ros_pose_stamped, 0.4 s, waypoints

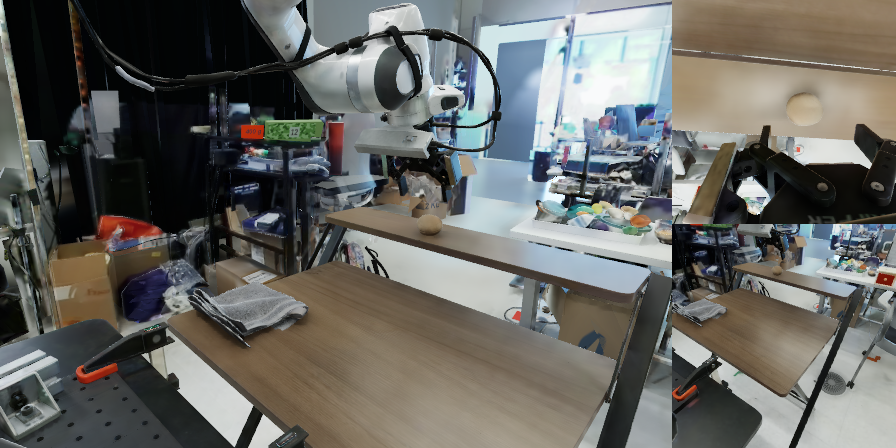R 860 102 208, 41 4 -91, -12 99 -1, 89. Camera 186 -344 373, 67 69 -27, 72 -70 0
pose: {position: {x: 0.8602, y: 0.1021, z: 0.2081}, orientation: {x: -0.060, y: 0.976, z: 0.010, w: 0.208}}
gripper: {position: 0.0886}

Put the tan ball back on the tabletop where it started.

pose: {position: {x: 0.8869, y: 0.1068, z: 0.1442}, orientation: {x: -0.060, y: 0.976, z: 0.010, w: 0.209}}
gripper: {position: 0.0888}
